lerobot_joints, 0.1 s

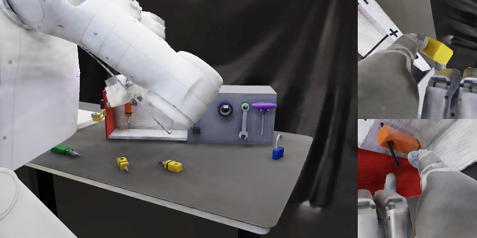R joints 38 -48 35 105 136 -38 15, 427 -26 133, 82 44 -37, 44 -89 -7, 32, tips -45 -79 197, -41 -117 196, -23 -77 97, -3 -80 91, 15 -86 82. L joints 102 -12 -12 85 -138 39 0, 545 -71 268, 64 35 -68, 54 -84 7, 22, tips -41 84 196, -41 114 196, -20 77 100, 0 78 93, 19 82 85. Camera -416 -695 397, 84 46 -29, 48 -87 0
{"right_j1.pos": 38.5, "right_j2.pos": -47.8, "right_j3.pos": 34.5, "right_j4.pos": 105.0, "right_j5.pos": 135.7, "right_j6.pos": -38.1, "right_j7.pos": 15.5, "right_grip.pos": 34, "right_thumb_x.pos": -44.8, "right_thumb_y.pos": -78.6, "right_thumb_z.pos": 197.3, "right_index_x.pos": -41.1, "right_index_y.pos": -117.1, "right_index_z.pos": 195.5, "right_middle_x.pos": -23.0, "right_middle_y.pos": -77.4, "right_middle_z.pos": 97.4, "right_ring_x.pos": -2.8, "right_ring_y.pos": -79.7, "right_ring_z.pos": 90.9, "right_little_x.pos": 15.0, "right_little_y.pos": -86.4, "right_little_z.pos": 81.6, "left_j1.pos": 101.8, "left_j2.pos": -12.0, "left_j3.pos": -12.3, "left_j4.pos": 85.0, "left_j5.pos": -138.1, "left_j6.pos": 38.6, "left_j7.pos": 0.0, "left_grip.pos": 23, "left_thumb_x.pos": -41.1, "left_thumb_y.pos": 83.6, "left_thumb_z.pos": 195.8, "left_index_x.pos": -40.6, "left_index_y.pos": 113.6, "left_index_z.pos": 196.2, "left_middle_x.pos": -20.3, "left_middle_y.pos": 76.6, "left_middle_z.pos": 99.8, "left_ring_x.pos": 0.1, "left_ring_y.pos": 78.4, "left_ring_z.pos": 93.4, "left_little_x.pos": 19.3, "left_little_y.pos": 82.4, "left_little_z.pos": 85.1}

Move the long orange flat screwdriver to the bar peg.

{"right_j1.pos": 37.8, "right_j2.pos": -49.0, "right_j3.pos": 34.7, "right_j4.pos": 106.4, "right_j5.pos": 135.7, "right_j6.pos": -37.6, "right_j7.pos": 15.4, "right_grip.pos": 37, "right_thumb_x.pos": -44.7, "right_thumb_y.pos": -78.7, "right_thumb_z.pos": 197.3, "right_index_x.pos": -40.8, "right_index_y.pos": -116.2, "right_index_z.pos": 195.3, "right_middle_x.pos": -22.9, "right_middle_y.pos": -77.3, "right_middle_z.pos": 97.5, "right_ring_x.pos": -2.8, "right_ring_y.pos": -79.7, "right_ring_z.pos": 90.9, "right_little_x.pos": 14.9, "right_little_y.pos": -86.5, "right_little_z.pos": 81.5, "left_j1.pos": 101.8, "left_j2.pos": -12.0, "left_j3.pos": -12.3, "left_j4.pos": 85.0, "left_j5.pos": -138.1, "left_j6.pos": 38.6, "left_j7.pos": 0.0, "left_grip.pos": 0, "left_thumb_x.pos": -41.1, "left_thumb_y.pos": 83.5, "left_thumb_z.pos": 195.9, "left_index_x.pos": -40.5, "left_index_y.pos": 113.5, "left_index_z.pos": 196.1, "left_middle_x.pos": -20.3, "left_middle_y.pos": 76.6, "left_middle_z.pos": 99.8, "left_ring_x.pos": 0.1, "left_ring_y.pos": 78.4, "left_ring_z.pos": 93.4, "left_little_x.pos": 19.3, "left_little_y.pos": 82.4, "left_little_z.pos": 85.1}
